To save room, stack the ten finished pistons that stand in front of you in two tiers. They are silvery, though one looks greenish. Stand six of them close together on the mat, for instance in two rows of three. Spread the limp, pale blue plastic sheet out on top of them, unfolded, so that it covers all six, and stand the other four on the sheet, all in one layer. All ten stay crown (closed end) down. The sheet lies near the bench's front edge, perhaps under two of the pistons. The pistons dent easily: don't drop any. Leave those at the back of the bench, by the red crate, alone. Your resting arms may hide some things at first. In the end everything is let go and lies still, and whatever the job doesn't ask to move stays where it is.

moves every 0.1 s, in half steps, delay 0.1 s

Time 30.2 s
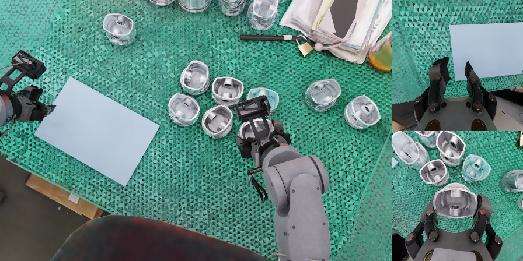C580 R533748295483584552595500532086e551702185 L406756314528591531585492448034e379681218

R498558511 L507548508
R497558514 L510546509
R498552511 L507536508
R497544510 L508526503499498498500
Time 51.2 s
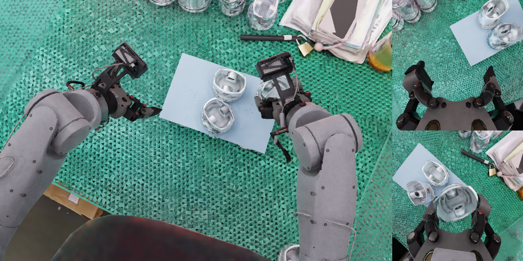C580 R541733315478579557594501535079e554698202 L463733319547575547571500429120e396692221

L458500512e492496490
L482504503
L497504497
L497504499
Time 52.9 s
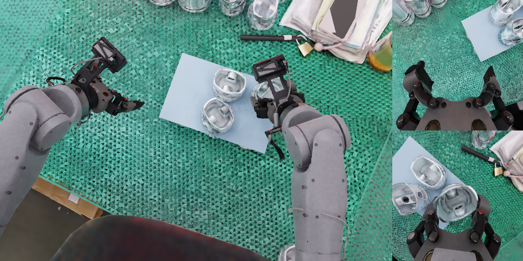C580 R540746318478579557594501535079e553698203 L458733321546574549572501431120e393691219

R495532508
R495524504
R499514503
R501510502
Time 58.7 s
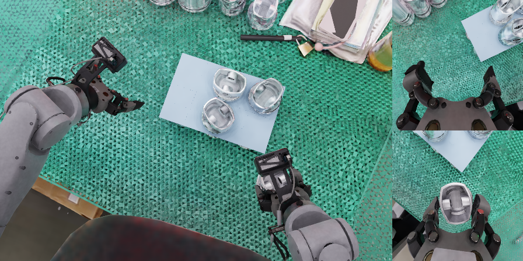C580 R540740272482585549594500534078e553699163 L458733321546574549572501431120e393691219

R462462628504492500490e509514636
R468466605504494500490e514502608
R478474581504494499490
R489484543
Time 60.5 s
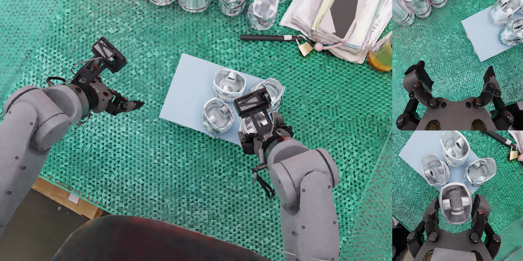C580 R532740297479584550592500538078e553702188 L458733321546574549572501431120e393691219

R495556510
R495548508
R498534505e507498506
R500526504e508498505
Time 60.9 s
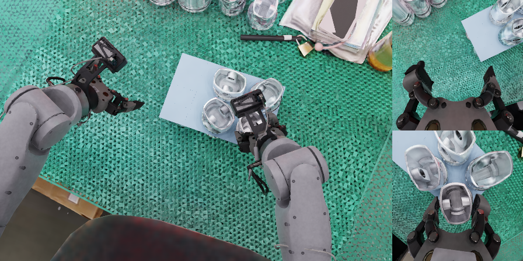C580 R531750299479584550592500539078e553702189 L458733321546574549572501431120e393691219

R503518503
R504514499
R504508499500500500514
R506504498500500500513
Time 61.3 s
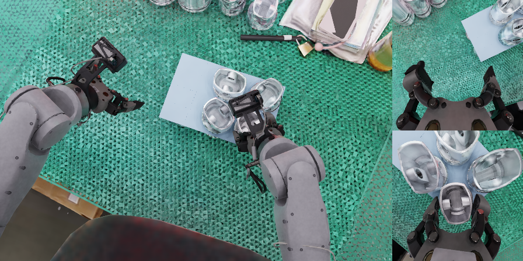C580 R531752299479584550592500539079e553701189 L458733321546574549572501431120e393691219

R505504496500500500511
R505504496
R508484486
R510462477
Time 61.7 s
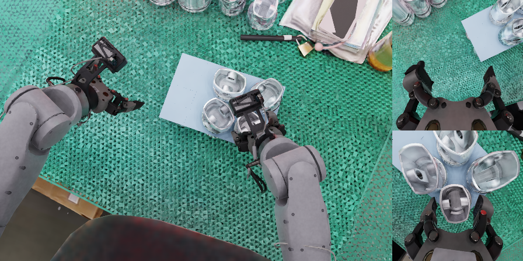C580 R531750299479584550592500539090e554701188 L458733321546574549572501431120e393691219

R531436469500504500530
R549424460503510501530
R584446457510520503519
R606474457514526503500
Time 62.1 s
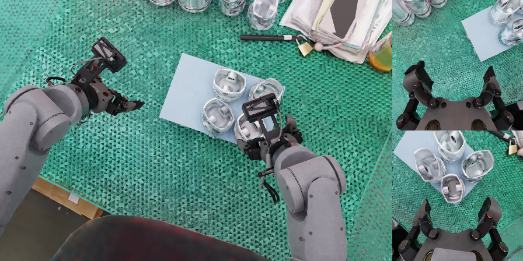C580 R540736293480581555595501533119e557701181 L458733321546574549572501431120e393691219

R617494453511530502500
R613494454512530504500
R587498464510522503500
R566502470504516500500
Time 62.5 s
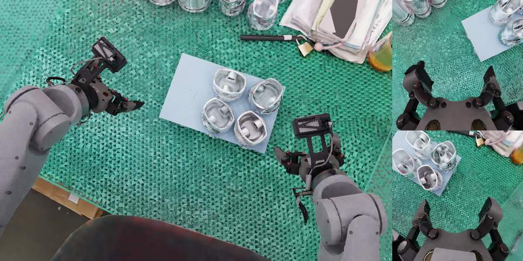C580 R561733286490575566599501514119e560699168 L458733321546574549572501431120e393691219

R532504483500508500500
R512504491
R500504496
R501504497
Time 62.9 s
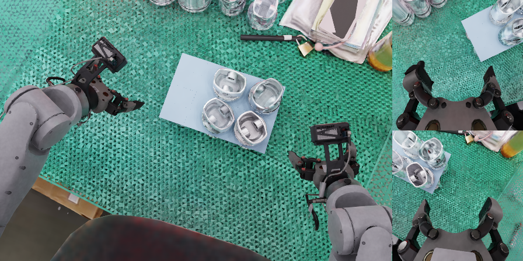C580 R565733284492574566599501510119e560698165 L458733321546574549572501431120e393691219

R501504497
R501504497
R501504497
R501504497
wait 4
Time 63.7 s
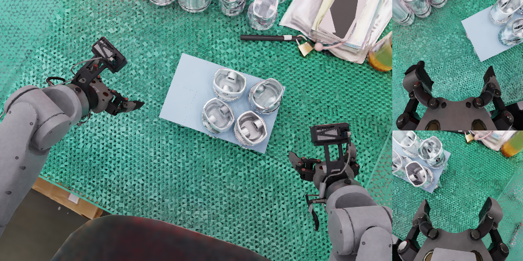C580 R565733284492575566599501510119e560698165 L458733321546574549572501431120e393691219

hold
hold
hold
hold
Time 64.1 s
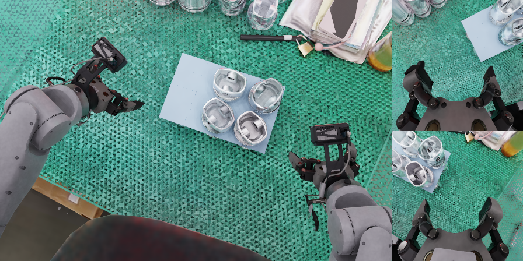C580 R565734284492575566599501510119e560698164 L458733321546574549572501431120e393691219

hold
hold
hold
hold
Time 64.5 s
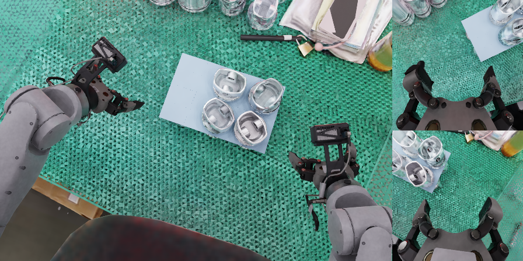C580 R565734284492575566599501510119e560698164 L458733321546574549572501431120e393691219

hold
hold
hold
hold
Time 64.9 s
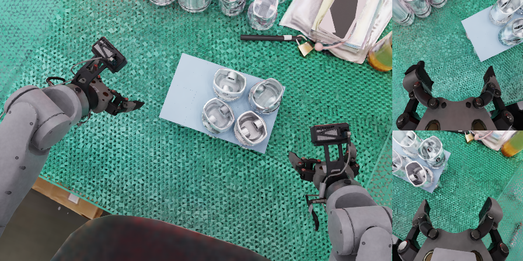C580 R565734284492575566599501510119e560698164 L458733321546574549572501431120e393691219

done
